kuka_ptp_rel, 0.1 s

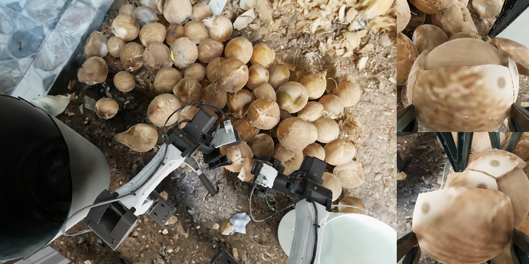R joints 13 108 82 -64 -50 -94, 311 -5 273, -17 75 -64, 96 27 7, 81. L joints 0 82 54 -37 41 23, 311 99 271, 31 -65 -69, -60 -70 39, 81. Camera 200 129 1099, 12 10 -99, 63 -78 0

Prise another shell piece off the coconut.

R: PTP_REL {A1 -0.04, A2 -0.34, A3 -0.37, A4 0.47, A5 0.11, A6 0.28}
R: GRIP(98.2)
L: PTP_REL {A1 0.14, A2 0.00, A3 -0.30, A4 0.36, A5 -0.07, A6 -4.29}
L: GRIP(39.8)
